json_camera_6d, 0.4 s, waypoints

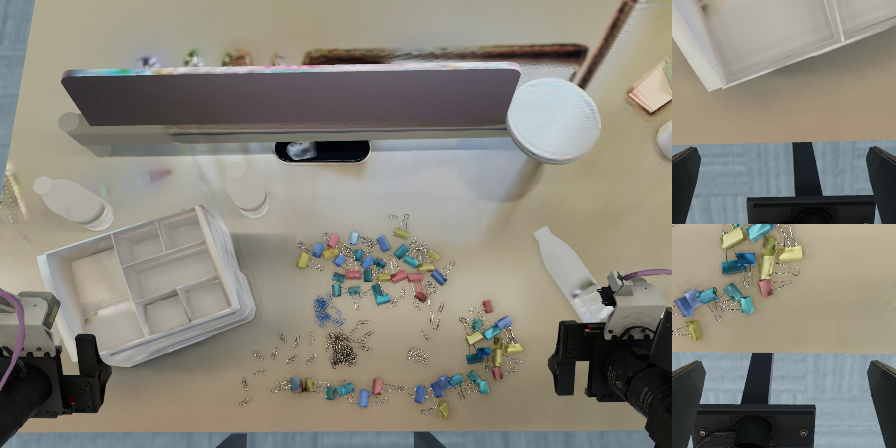R 356 197 684, 0 -18 98, 100 -2 0, 87. L -364 201 658, 1 -26 97, 100 2 -1, 87. Camera 1002, 1 -24 -97
{"right": {"position": [0.356, 0.197, 0.684], "rotation": [-0.018, -0.984, -0.176, 1.000, -0.019, 0.000], "gripper": 0.087}, "left": {"position": [-0.364, 0.201, 0.658], "rotation": [0.017, -0.965, -0.261, 1.000, 0.019, -0.006], "gripper": 0.087}}

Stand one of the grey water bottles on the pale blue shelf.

{"right": {"position": [0.426, 0.110, 0.808], "rotation": [-0.313, -0.949, -0.033, 0.950, -0.314, 0.003], "gripper": 0.087}, "left": {"position": [-0.364, 0.201, 0.658], "rotation": [0.017, -0.965, -0.261, 1.000, 0.019, -0.006], "gripper": 0.087}}
